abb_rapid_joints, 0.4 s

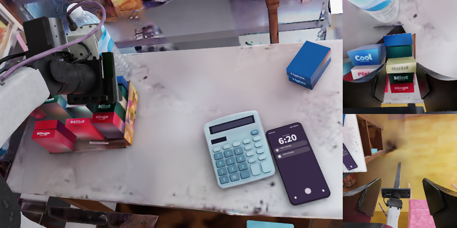R joints -12 86 109 -86 -6 -10, 280 -356 313, 46 1 -89, -1 -100 -2, 87. L joints 13 94 62 -27 7 10, 368 381 90, 53 0 -85, 2 -100 1, 56. Camera 5 2 699, 44 31 -84, 14 -95 -27
T_ROB_R: MoveAbsJ [-11.9,86.4,109.4,-86.4,-6.2,-9.6], vmax, fine, tool0;
T_ROB_R: g_MoveTo 87.0;
T_ROB_L: MoveAbsJ [13.2,93.7,61.9,-26.6,7.1,10.1], vmax, fine, tool0;
T_ROB_L: g_MoveTo 56.4;

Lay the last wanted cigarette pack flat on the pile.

T_ROB_L: MoveAbsJ [13.1,91.1,68.8,-36.1,7.5,10.3], vmax, fine, tool0;
T_ROB_L: g_MoveTo 16.3;
